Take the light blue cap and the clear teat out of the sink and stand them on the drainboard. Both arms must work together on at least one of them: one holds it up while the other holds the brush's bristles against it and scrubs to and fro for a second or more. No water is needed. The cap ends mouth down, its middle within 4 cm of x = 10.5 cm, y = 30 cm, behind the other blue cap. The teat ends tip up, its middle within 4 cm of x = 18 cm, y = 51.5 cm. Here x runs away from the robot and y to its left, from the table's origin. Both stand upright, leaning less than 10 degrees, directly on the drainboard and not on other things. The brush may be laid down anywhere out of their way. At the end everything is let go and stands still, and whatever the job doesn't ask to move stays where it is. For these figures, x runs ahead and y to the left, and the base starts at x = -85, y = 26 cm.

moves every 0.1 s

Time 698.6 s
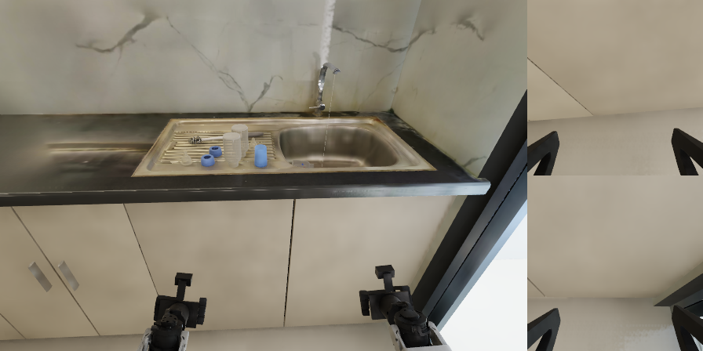C533 R584682367507557582599485501089e577657214 L439689365491562578599515499089e447657214 E500533

R500498499500500500472 L501494499500502501460
R501497497500499501472 L504488497499503503460
R501494493500499502485 L505476495499506506460
R502492490499499502500 L508466493499509508476
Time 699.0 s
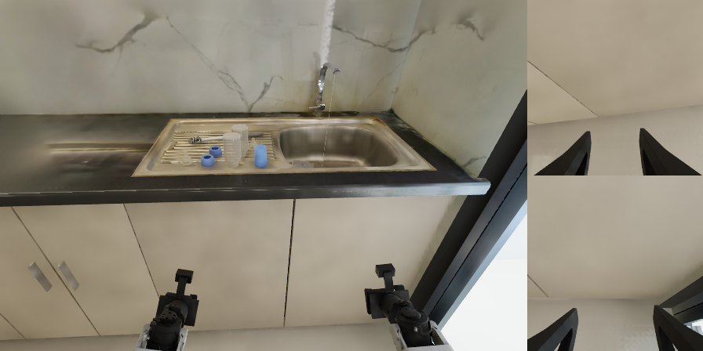C533 R584680366506557582599487502060e577657214 L440682364492563577598520494035e443657213 E500533

R504495491 L506471494500508507492
R502495491499499502500 L503471494500507507500
R502493490500498502500 L506469492498509508500
R504492488500498502500 L508464492498510509500
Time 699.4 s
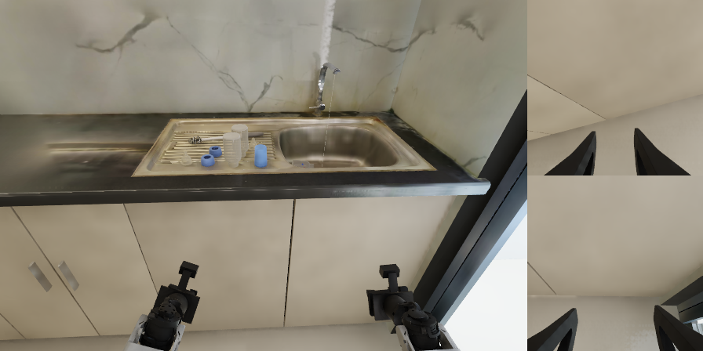C533 R583677363502558582599491504061e578657212 L442671361494563577594530483030e433655213 E500533

R505496491 L503472495500507507500
R504495491499499501500 L503472496500507507500
R502493490499499502500 L507468493499508508500
R502491488499498503500 L508463492499510509500e539510501
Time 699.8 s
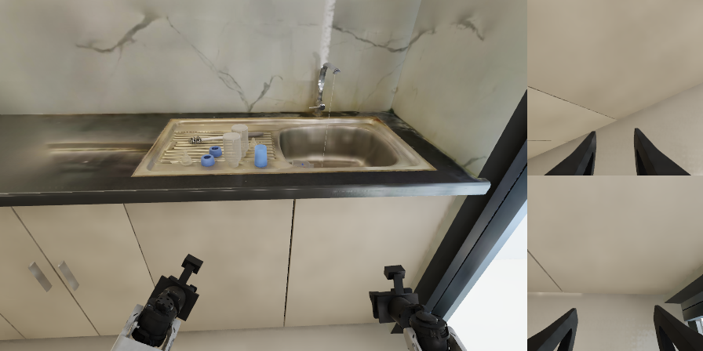C533 R583674360499558581600494506061e579657209 L442660359495564577588540473030e426653214 E500533

R504495491 L507469495500506506500e542511500
R504495492 L514468492499508505500e532507503
R503492491500499501500 L514464492499508506500
R502491489499499503500 L510460494500508507500
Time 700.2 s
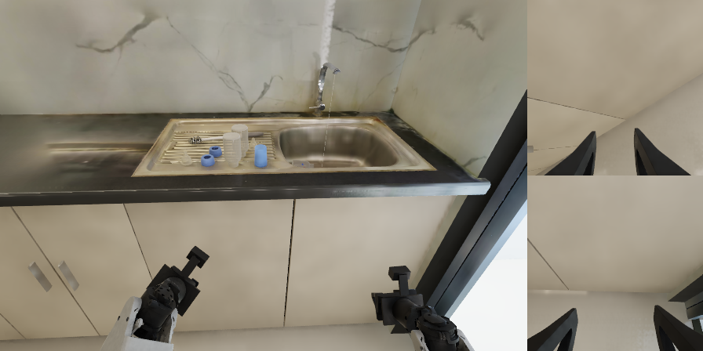C533 R583672357496559581600497507061e581657207 L447649356499565576580547462030e436656215 E500533

R504494492e513497493 L503471497501505505500
R504491493e515497495 L504473497500505504500
R505486492499498499500 L508469495499507505500e499499515
R503486492 L506468497499506506500e499498516
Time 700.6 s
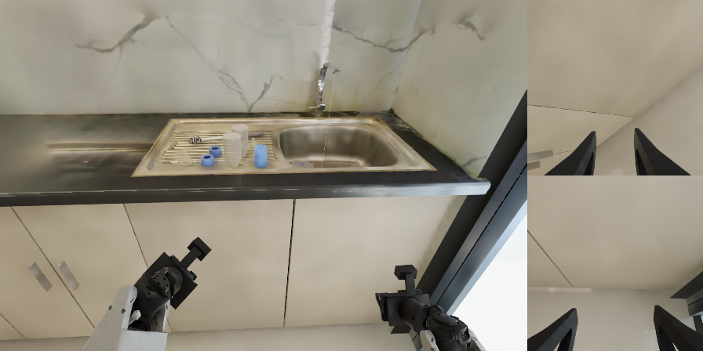C533 R584667355494560580600499508061e584656205 L448638355500566575573552454030e434655220 E500533

R503481494499499500500 L509463500500504504500
R504476494 L509463501499504503500
R504470495499500500500 L510461502498503502500e510497533
R504469495 L509461504498502501500e514497535
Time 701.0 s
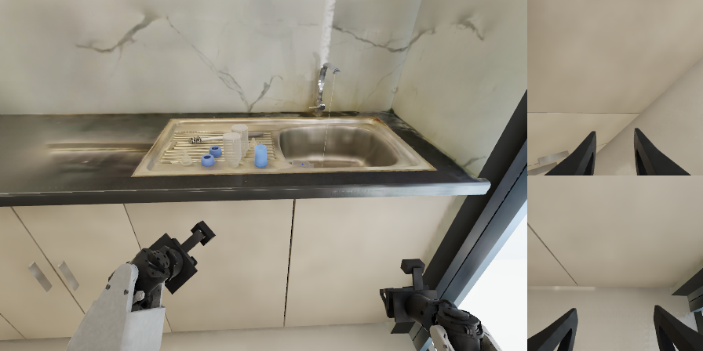C533 R584659353493561579600502507061e589655206 L451625355500569572567553449030e433653231 E500533

R508467495498499497500e586473508 L512461505499502500500
R509464494498499497500e591466511 L513462503498503500500
R507460493498499497500e591460515 L507462503498502502500e504490537
R506457492497498497500e586457518 L508462504499502501500e509490537
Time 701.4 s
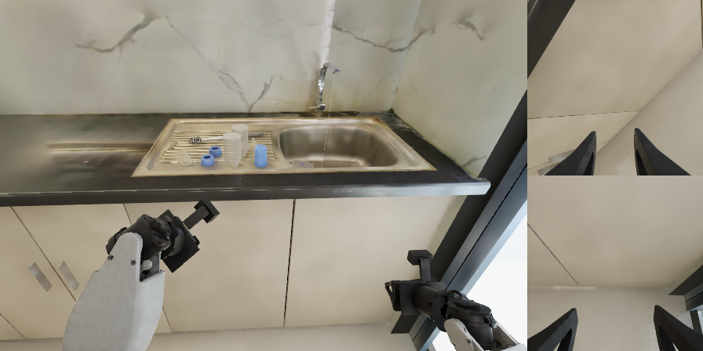C533 R585651352493562578600502507061e610648208 L454612356501573569565552444030e434650244 E500533

R507455492497499497500e572451515 L511462504499503501500
R507453492497499497500e559445512 L512464504500504501500
R506464494498499497500e548442506 L504475501498502501500
R506467496e536445503 L502472500497500501500
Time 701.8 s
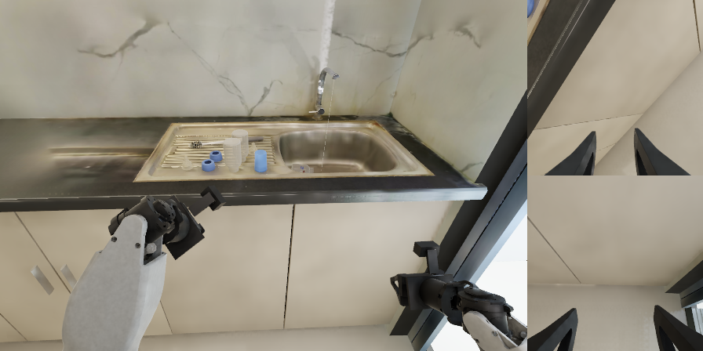C534 R588644349493564577600501508061e629639211 L459606356503573569561553441030e433647250 E500533

R506469495498499498500 L508470501499503500500
R504477496 L508475500496501501500
R502477496e521451500 L506474501498502500500
R502484496e526446500 L505481500496500501500
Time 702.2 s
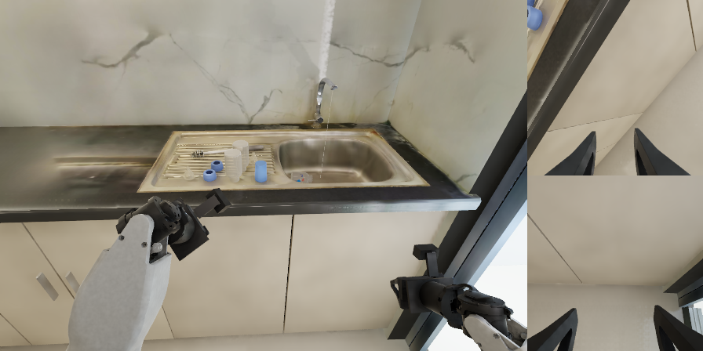C533 R588645350491565575599502511061e638633214 L462607358504574567560552439030e435645251 E500533

R507478495498500498500 L505475501498501501500
R509481498 L506481499496500501500
R505476497e521449503 L507476500498502500500
R499485496e524446504 L505481499496500500500
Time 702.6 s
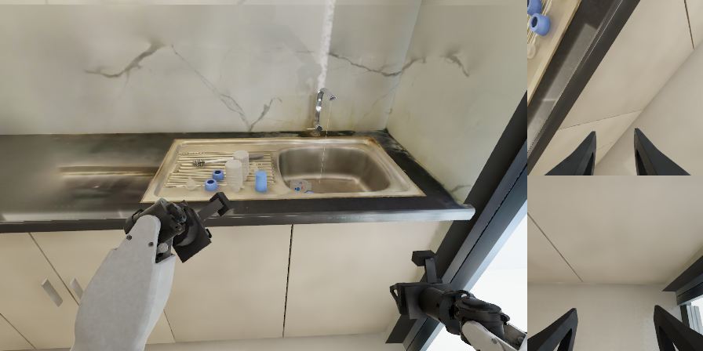C533 R589644346492566574600502510061e643622211 L464604357504576565559551437030e434639250 E500533

R506477496498499498500e524444505 L507475500496501501500
R512465499 L509469501499503501500
R507472500 L506474500496501501500
R502475497499500499500e512454503 L505472501498502500500
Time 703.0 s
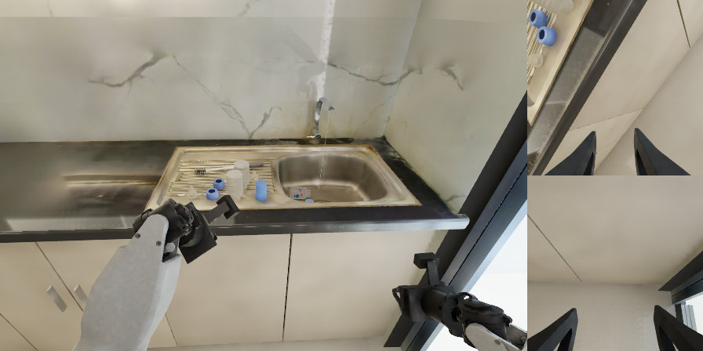C533 R590649347493567574600500510061e648620213 L466610358505578563556550434030e432642251 E500533

R501485495e512454503 L505481500496500500500
R506477496 L506476501498501501500
R509477501 L506481500496500501500
R506475498499501499500 L508475500498502500500
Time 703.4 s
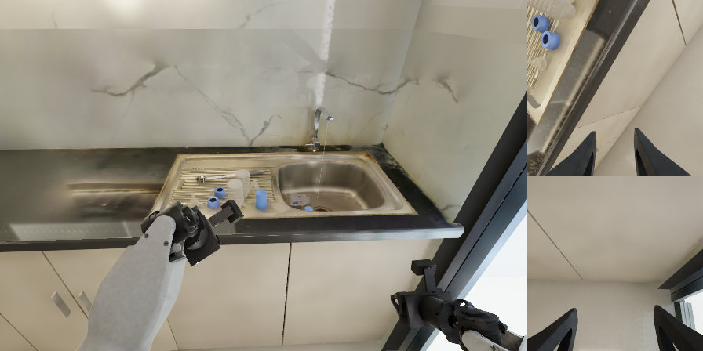C533 R588660346494567574600500508061e646625212 L465621359505580560553549431030e427649253 E500533

R502483497e506461501 L505480499497500500500
R502479496e508458502 L507474500496500501500
R505472495498499499500 L508470501498503500500
R508473499 L507475500496501501500
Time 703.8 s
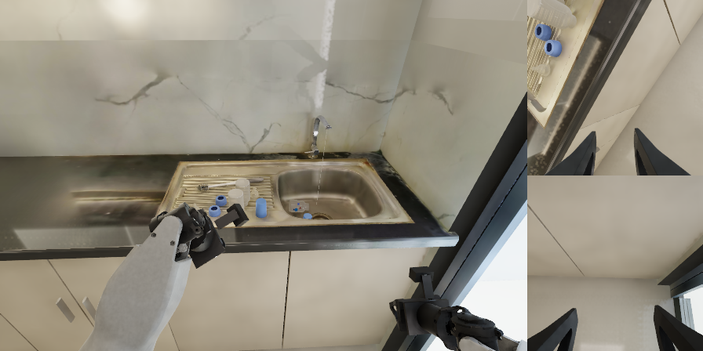C532 R588655347492569572599500511061e651614217 L467614359505581558553547429030e429640252 E500533

R505473498 L505472502498501501500
R501484496 L504480500497499501500
R503479495498500500500 L507475500498501501500
R503484496 L506480499496500501500
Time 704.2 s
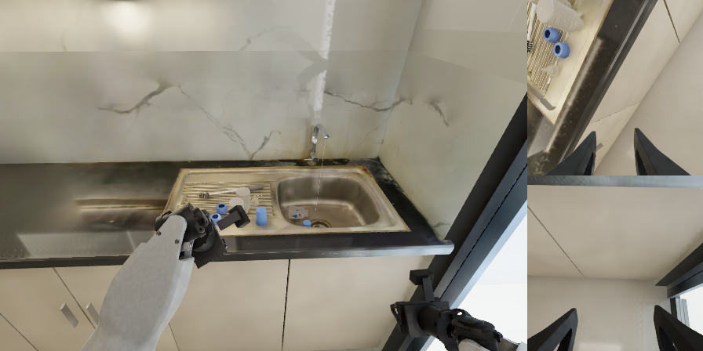C533 R590663346493570571599500511061e651618216 L469621360505583556551546427030e429643253 E500533

R503478496 L508475500496501501500
R503471495498501499500 L507469501498503500500
R502478495e503463500 L505473501497500501500
R501477495e505461500 L505471502498501501500
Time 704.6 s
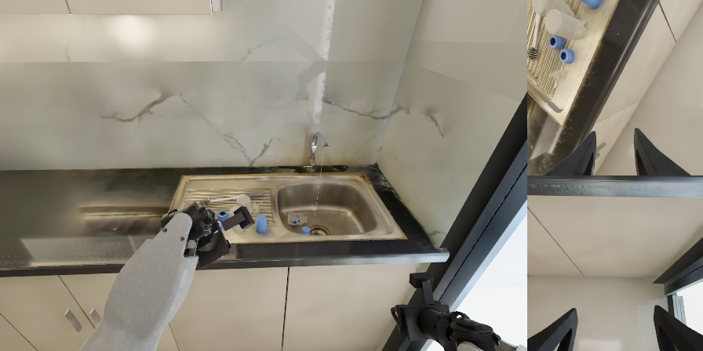C533 R592662342494571570600500509061e652614213 L472618360505584554548545425030e429638254 E500533

R502483496 L506481499496500501500
R506475498499500500500 L509476499497502500500
R506482498 L504480500497499501500
R504478496 L506474501496500502500
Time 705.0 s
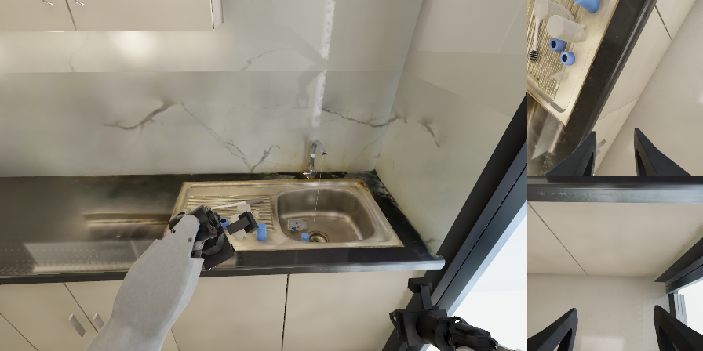C533 R591666341493572569600501509061e651614212 L473623359505586551546543423030e428638253 E500533

R504471495499500499500 L508468501498503500500
R503478496 L508474500496501501500
R503480496 L503474502498500501500
R503486497 L503483500497499502500
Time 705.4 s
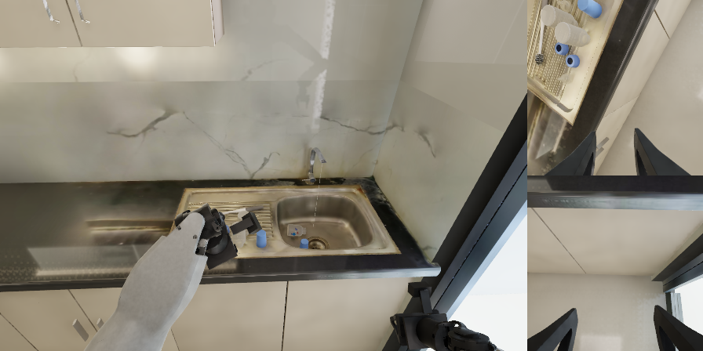C533 R593674347494572569600500509061e651620218 L476631368506587549543542420030e428643262 E500533

R503483496498500499500 L506480499496500501500
R502484496 L506482499497500501500
R502485498 L504483499
R501489499 L504489498
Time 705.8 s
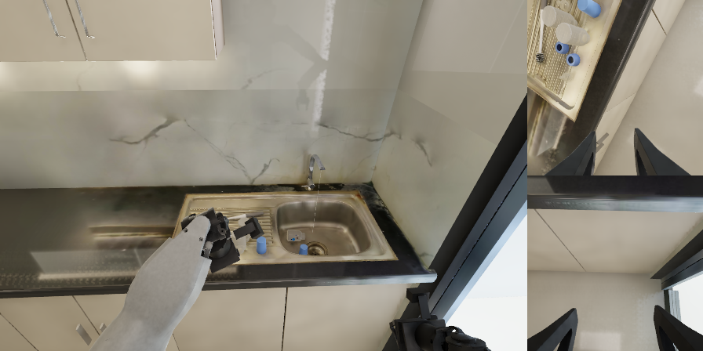C534 R594678342493574567599500510061e653620214 L477634362504589546544540420030e429643256 E500533

R501496499 L504495498
R501499499 L504498498
L504499498
R501499498 L503499499
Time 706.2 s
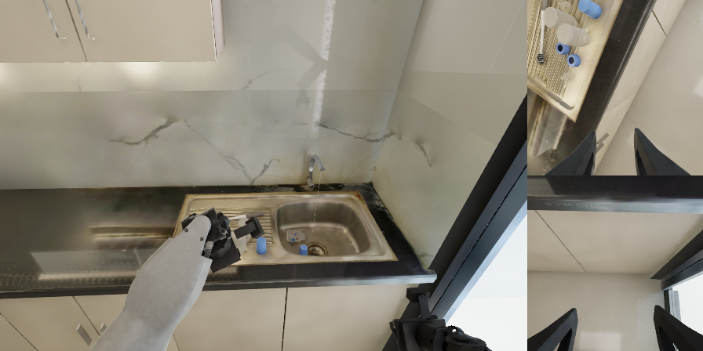C534 R594679342493574567599500510061e653620214 L477634362504589546544540420030e429643256 E500533

R501499498 L502499499
hold
hold
L500499500500500500500 E500634
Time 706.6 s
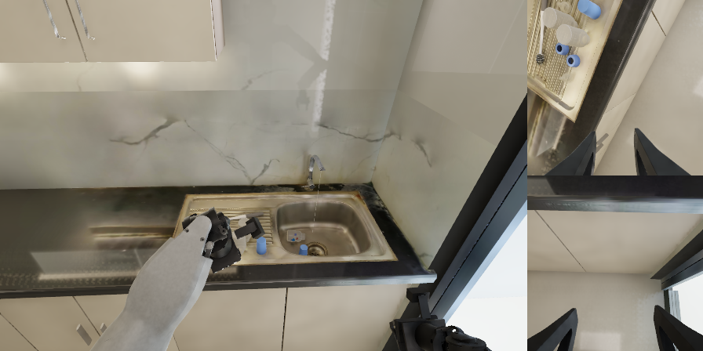C534 R594679342493574567599500510061e653620214 L477634362504589546544540420030e430643256 E500537

E500634
E500590
E500522
hold
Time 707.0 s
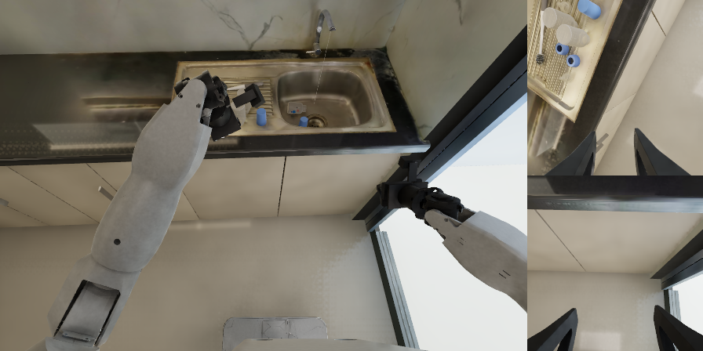C561 R591671341494574567600500509061e650612213 L475626362505589546543540419030e427635257 E500560

hold
B505502500
B509503500
B514504500
B518506500
B519506501
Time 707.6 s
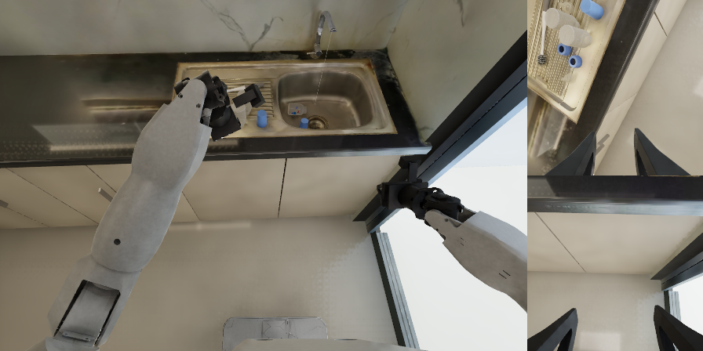C560 R591675340494574567600500509061e649617212 L475631361505589546543540419030e426639256 E500560

B520507501
B519507501
B519507501
B519507501
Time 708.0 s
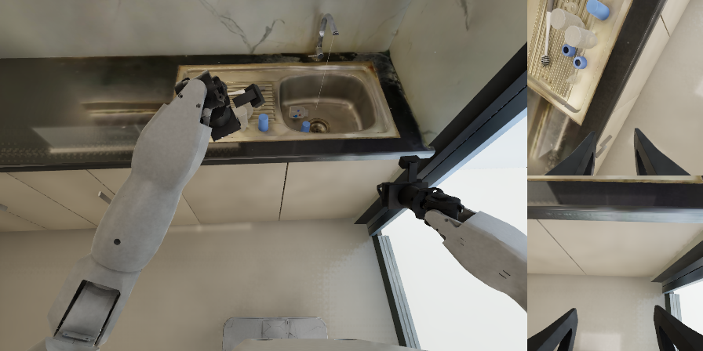C559 R590670344494574567600500510061e649611216 L474625364504589546544540419030e426633259 E500560

B519506501
B520506501
B520506500
B520506500
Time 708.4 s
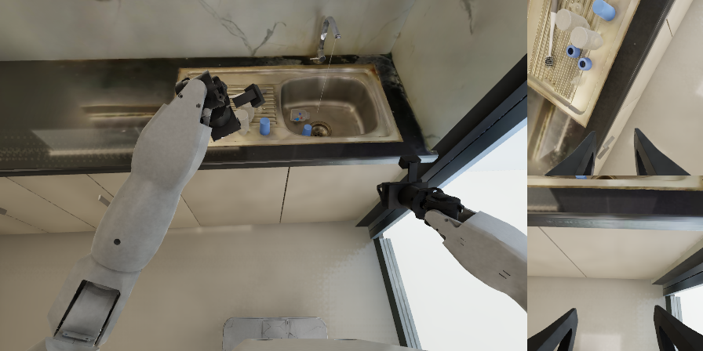C561 R591672337494574567600500509061e649613209 L475627358505589546543540419030e426636253 E500560

B519507501
B519507501
B519507501
B519507501
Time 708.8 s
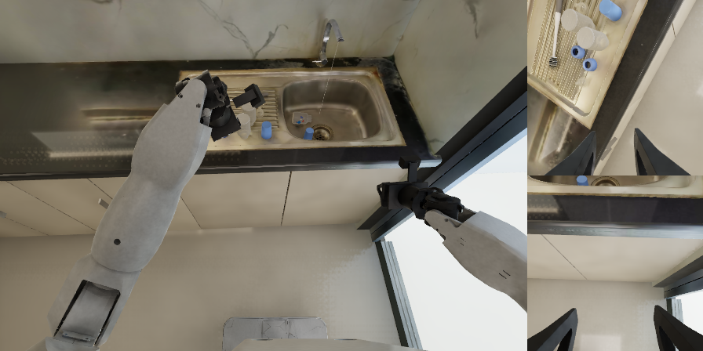C560 R590671339494574567600500510061e648613211 L474627360504589546543540419030e425635254 E500560

B519506501
B520506501
B520506501
B520507501
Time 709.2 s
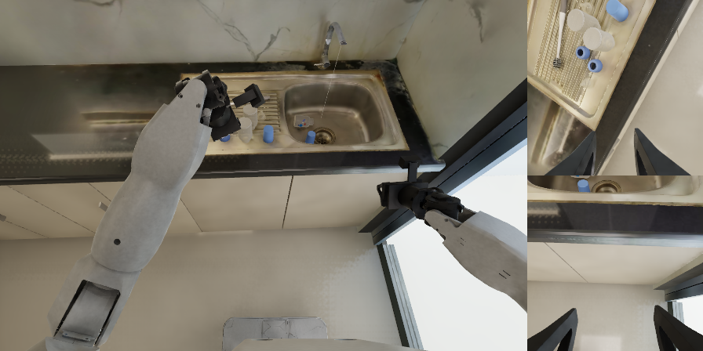C560 R593669338493574567599500510061e652610211 L476624358504589546544540420030e428633252 E500560

B519507501
B519507501
B519507501
B519506502
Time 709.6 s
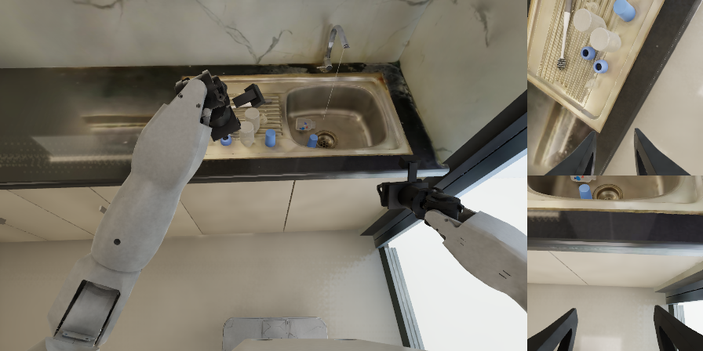C561 R593667337495574567600500509061e651609209 L477623359505589546543540419030e428631254 E500560

B519506501
B519506501
B519507501
B520507501
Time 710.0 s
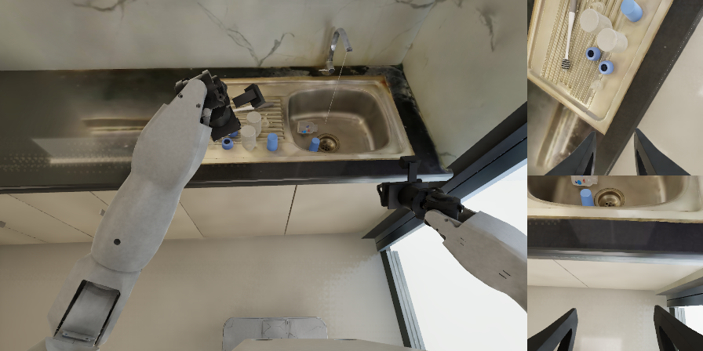C560 R592671339494574567600500509061e651613211 L476626359504589546543540419030e428635254 E500560

B520507501
B520507501
B520506501
B519506502
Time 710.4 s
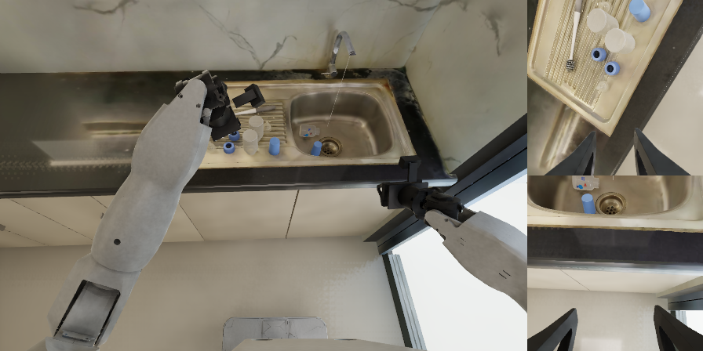C562 R595673337494574567600500509061e653615209 L479629358505589546543540419030e430637253 E500560

B519506501
B519507501
B519507501
B519507501
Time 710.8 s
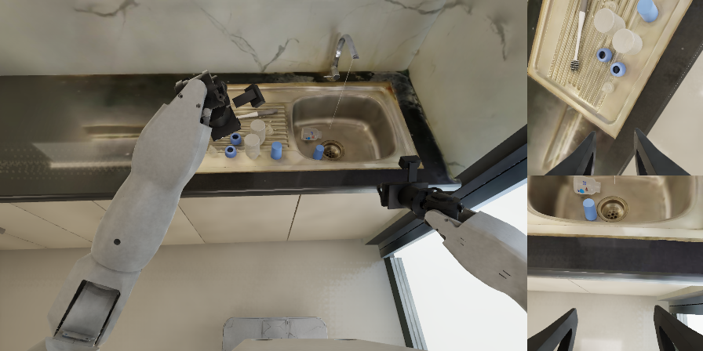C560 R592670341494574567600500510061e651612213 L476626361504589546544540419030e428634255 E500560

B519507502
B520506502
B520506501
B520506501
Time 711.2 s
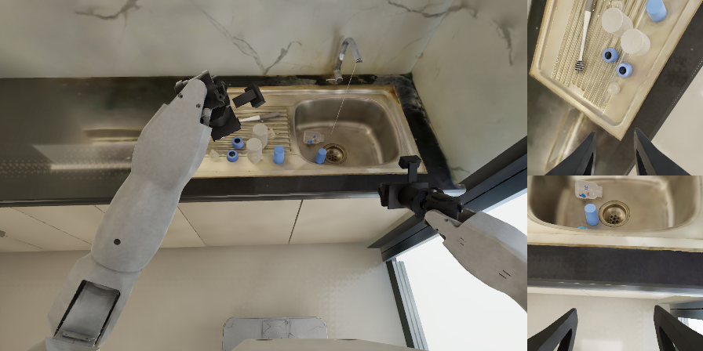C560 R593671338494574567600500509061e650612210 L477626360505589546543540419030e427635255 E500560

B520507501
B519507501
B519507501
B519506501
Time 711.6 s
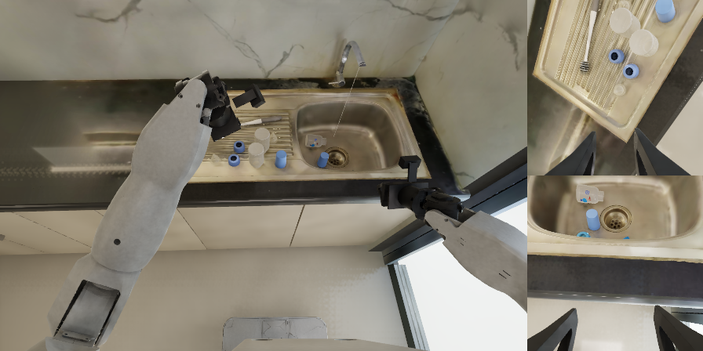C560 R591672339495574567600500508061e648614211 L475628362505589546542540419030e425636257 E500560

B519506501
B519506501
B519507501
B519507501
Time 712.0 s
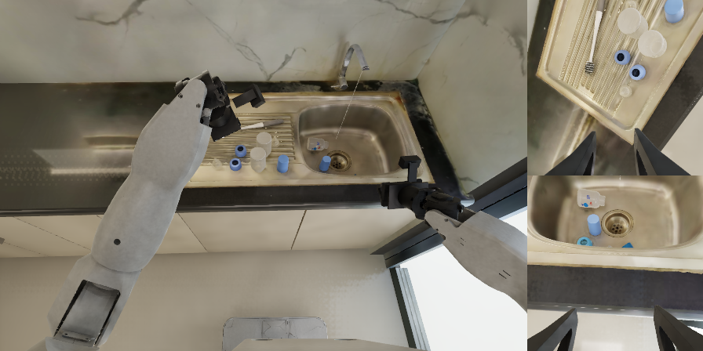C560 R593668336494574567600500509061e651610208 L477624357505589546543540419030e428632252 E500560

B520507501
B520507501
B520506502
B519506502
